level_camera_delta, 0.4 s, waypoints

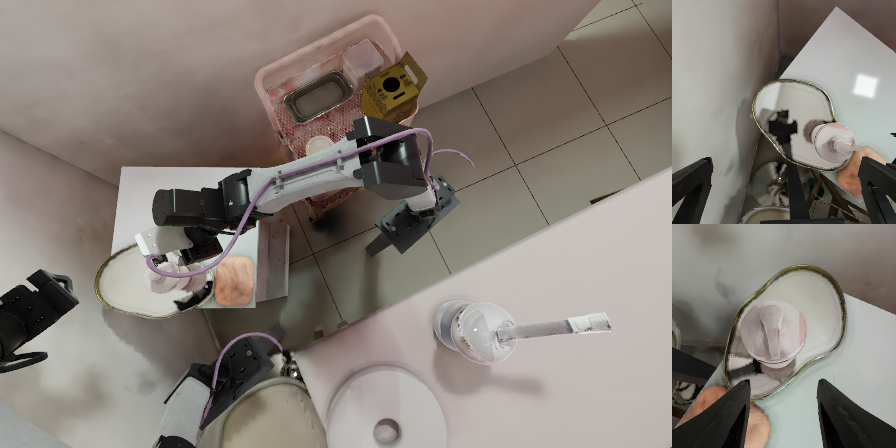R -295 691 69, -66 67 -35, -49 -1 87, 42. L -442 547 -22, -27 89 36, 78 -1 62, 89. Camera 969, 3 98 18, 100 -3 0

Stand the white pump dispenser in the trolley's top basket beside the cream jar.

R483500485496501504501 L500500500500500500501
